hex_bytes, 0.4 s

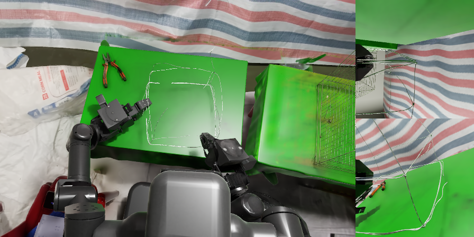R 94 1076 281, -41 41 81, -30 78 -55, 3. L -131 1147 442, 84 1 54, 1 -100 1, 5. Camera 1246, -1 95 31, 100 1 0

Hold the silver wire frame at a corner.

7CE80D80D800800800FFF7FD7FC802800800800FFF
